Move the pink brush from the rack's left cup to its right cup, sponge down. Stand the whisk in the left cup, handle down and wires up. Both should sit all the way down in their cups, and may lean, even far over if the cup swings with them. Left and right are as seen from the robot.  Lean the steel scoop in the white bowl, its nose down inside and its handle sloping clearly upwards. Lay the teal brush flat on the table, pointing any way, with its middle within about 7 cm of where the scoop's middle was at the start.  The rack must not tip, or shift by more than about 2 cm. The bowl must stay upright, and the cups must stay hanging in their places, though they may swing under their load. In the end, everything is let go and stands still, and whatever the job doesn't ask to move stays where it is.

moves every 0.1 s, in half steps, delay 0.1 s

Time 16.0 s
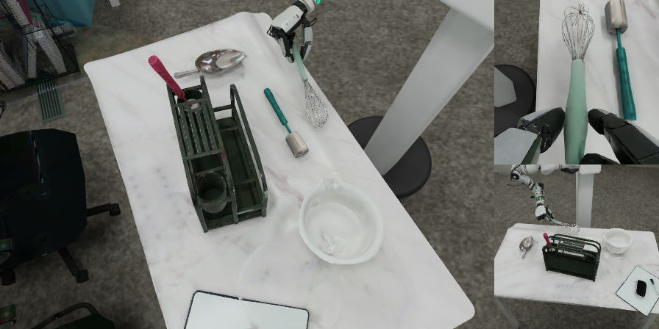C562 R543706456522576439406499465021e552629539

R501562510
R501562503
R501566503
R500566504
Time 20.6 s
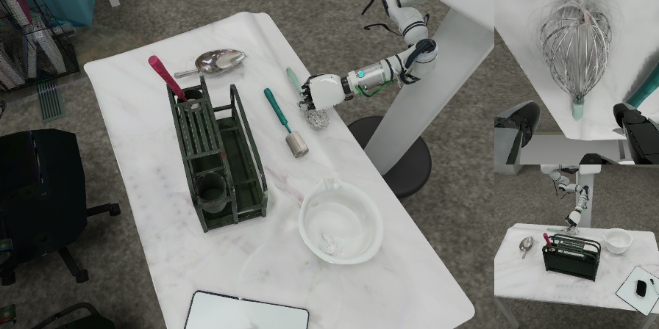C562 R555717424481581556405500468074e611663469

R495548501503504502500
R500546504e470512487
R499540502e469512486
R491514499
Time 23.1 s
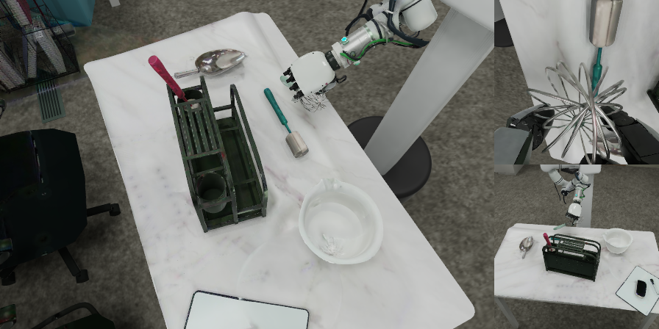C562 R543686405497597526408507461046e596662453

R448376426453498477490e426442404
R448378430456498479490e396434407
R440374440462498485490
R438374443463498488490
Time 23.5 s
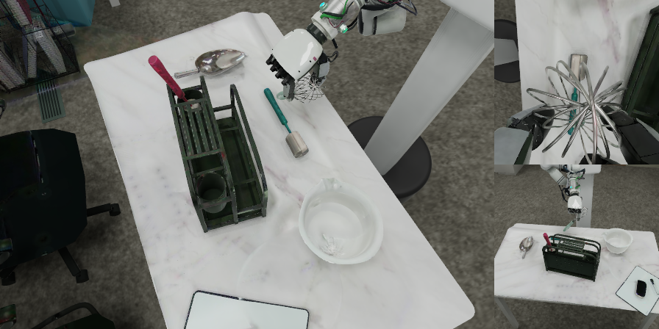C562 R534661389511599495412508454046e583650435

R440378440465496489490e412420456
R439382442467494490490e399428474
R429386447469494494490
R426386443469494494490
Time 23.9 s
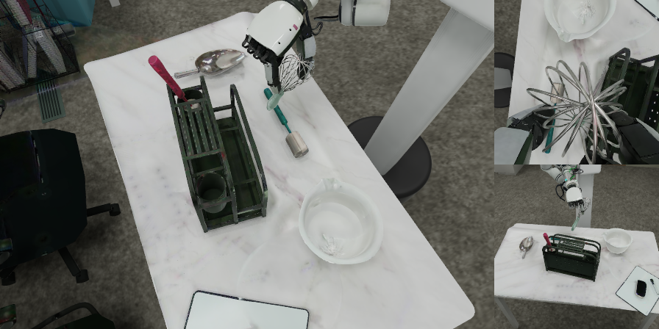C562 R523637376520594472415502447046e566635427

R422392436466492492490e416448509
R416400433464490491490e414458521
R401430436466490492490
R403448428465488489490
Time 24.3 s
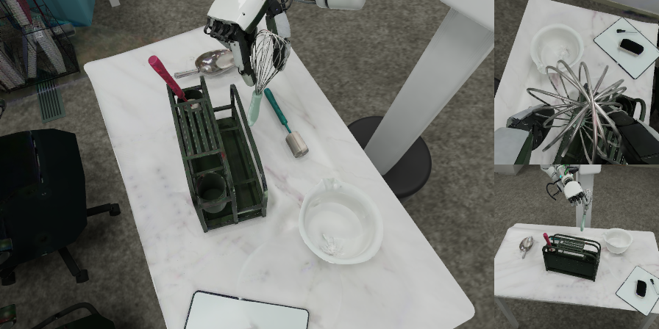C562 R508615361528583451420492440046e551625429

R409488433469488486490
R415514439470488485490
R434528455479492485490
R453528470486496487490
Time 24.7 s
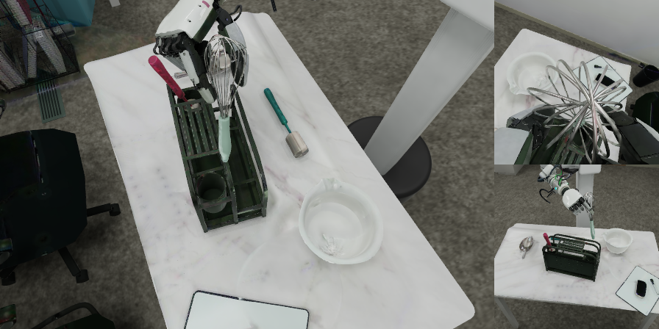C562 R492612348539567437426483435046e542624434

R480510483492498493490
R491504495
Re493502508
R500496500e493502508
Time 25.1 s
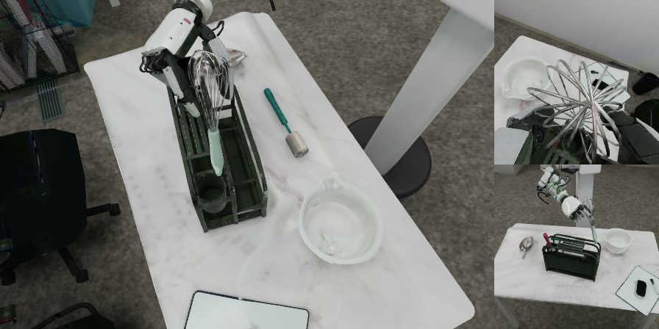C562 R488614345543562435426483435046e539624436

hold
hold
hold
hold
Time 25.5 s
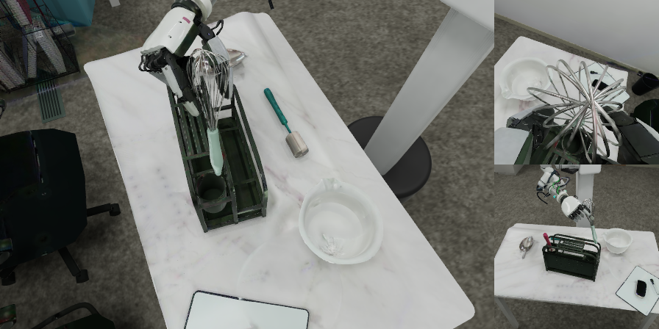C562 R487614345543563435426483435046e539625436

hold
hold
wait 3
R498520499513502510490
R497542498527506521490
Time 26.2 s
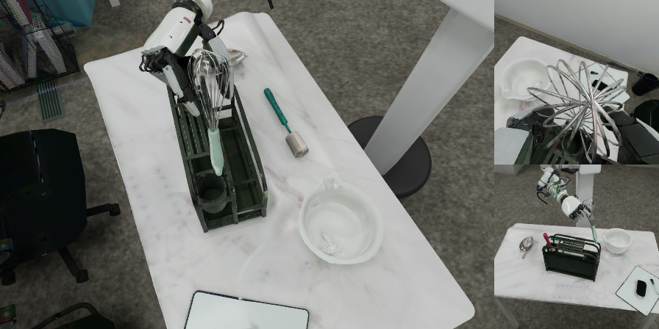C562 R487615345542564436426483435046e539625436

R499564490522502513490
R502576480511498502490
R491598483509500496490
R491602483510500494490
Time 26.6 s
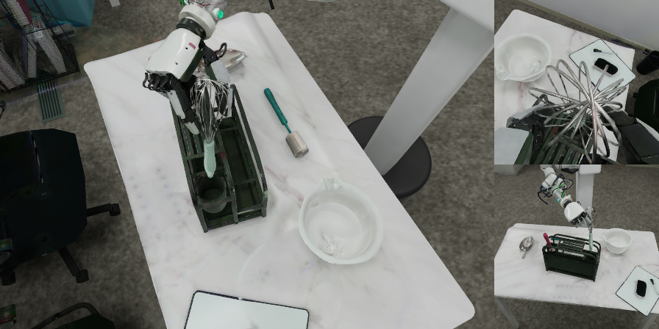C562 R486628343536574444426486435046e540627436

R494588490505500496490
R495578497498500499490
R499566506495502501490e510556522
R502558513492502502490e514562524
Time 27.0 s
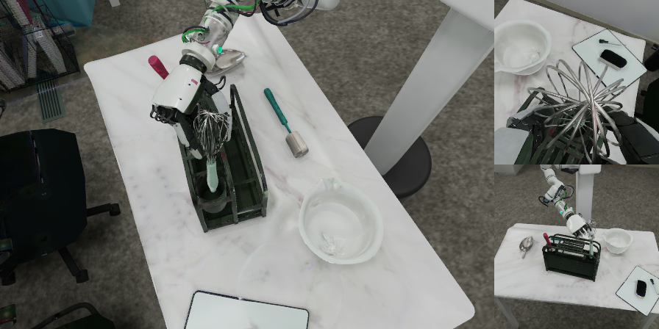C562 R485644341537574445426488434046e542634438

R502554517492502507490
R503552518490502506490
R503548518491502504490
R503544515492502502490
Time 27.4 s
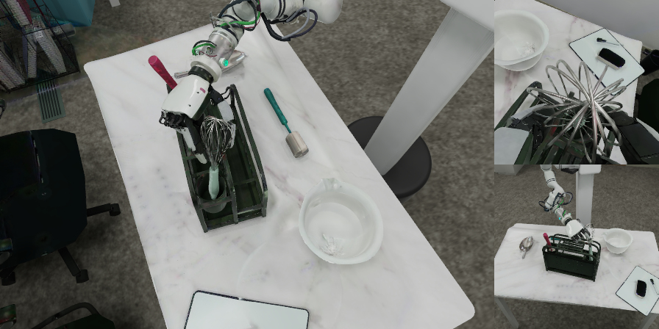C562 R487654344534572439426480435046e546645443

R498526511
R497512505
hold
hold
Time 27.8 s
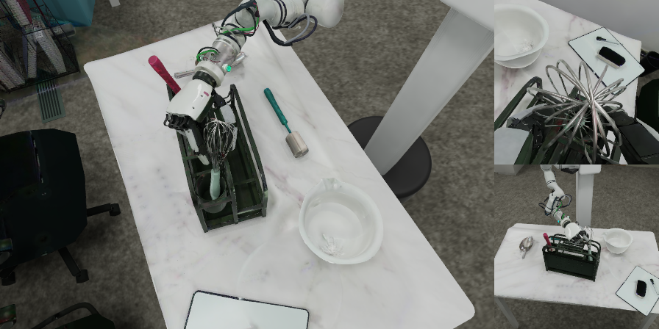C562 R487659346533570437426478436046e548650445

hold
R499500502500500500540
R500498500500500500540
R500498500500500500534
R500500500500500500522
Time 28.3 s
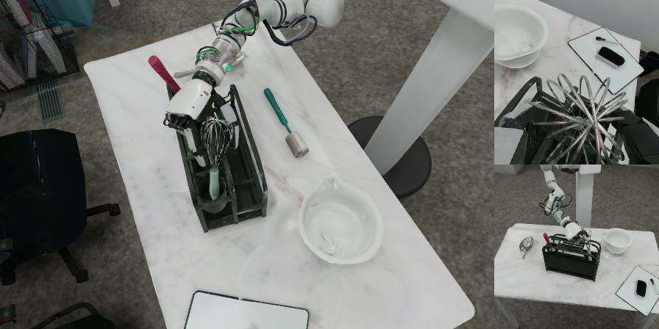C562 R487659346533570437426478437066e548650445

R500500500500500500514
R501500498500498500509
R491478520500498500506
R478458543500500500505
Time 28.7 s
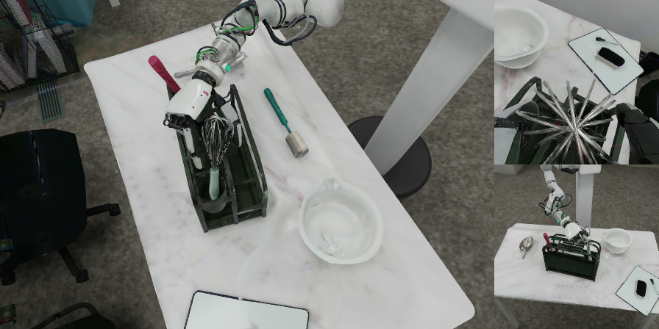C562 R487658346534570437426478436078e547650445

R467438562502500508505
R466434570504496514500
R469440593513486533500
R470450612524478551500
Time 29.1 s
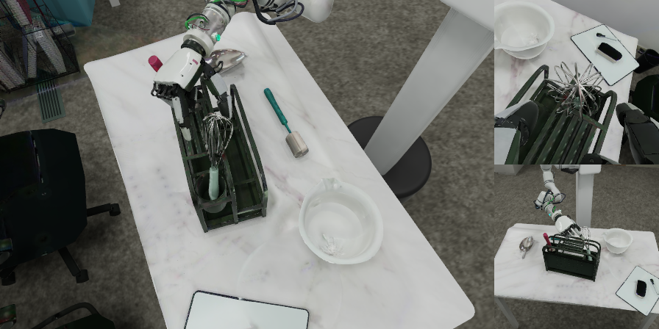C562 R481647359530574440430475433079e540647451

R472468627531474558500e424472588
R476484637534472557500e432470597
R473520642541474554500
R476538641539476548500
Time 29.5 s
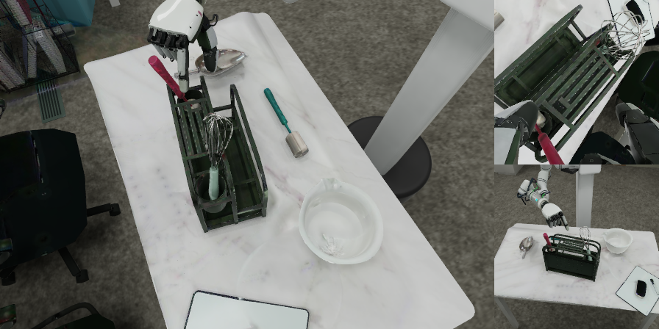C562 R475641385505592461457467416079e527642467

R475560631539476541500
R472574625539476536500
R469590616542476531500
R469596609544476528500
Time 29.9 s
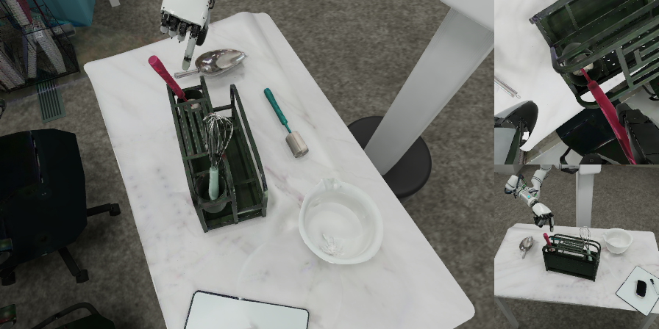C562 R468653412478597486482482403079e522639481

R470602600545474526500e493484552
R471606594548474525500e496486542
R469618593553472524500
R475620587554470522500
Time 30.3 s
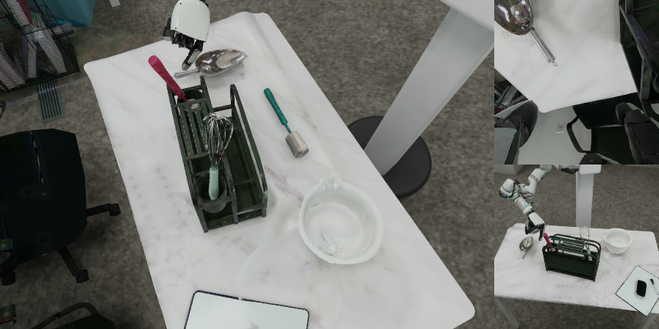C562 R460673432456589511502514401079e521637490

R482620582554470522500
R486620580554468522500
R493606568547470518500
R498590555540474514500
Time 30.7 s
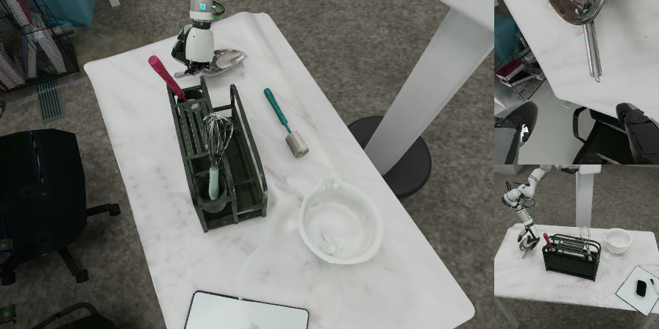C562 R455696449436570531517552416079e522639492

R500564535529482510500
R503546523519488507500
R500520507507492504500
R502508501
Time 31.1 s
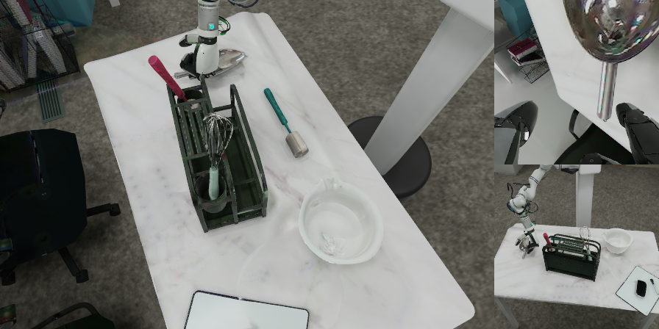C562 R455708456428560535522568430079e525643493

hold
hold
hold
R500522500500500500471
R500542500500500500471
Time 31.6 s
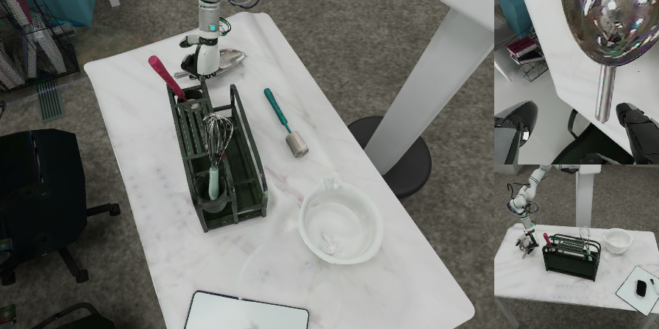C562 R455709456427559534522568430077e525643493

R503552502501500498480
R503552502501500498492
R502548501
R503542502
